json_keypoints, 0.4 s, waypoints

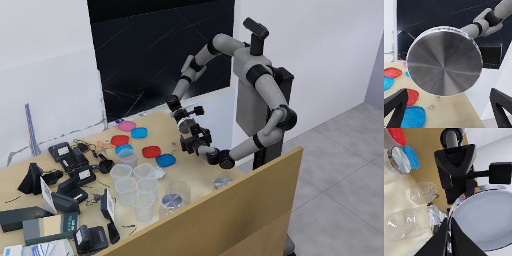R 335 68 254, 1 100 -5, 36 5 93, 3. L 341 114 271, 0 -100 3, -98 1 19, 89. Camera 846 1494 1302, -29 -77 -56, -94 35 0
{"right": {"points": [333.7, -51.5, 260.2, 330.5, 67.8, 243.2, 338.8, 68.8, 264.7]}, "left": {"points": [341.2, 234.2, 266.6, 287.5, 114.6, 281.1, 394.9, 113.9, 260.0]}}

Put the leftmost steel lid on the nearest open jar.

{"right": {"points": [333.3, -51.2, 259.9, 330.5, 68.2, 244.5, 337.8, 69.1, 263.2]}, "left": {"points": [346.2, 214.1, 262.6, 291.2, 96.1, 284.3, 399.1, 93.2, 263.2]}}
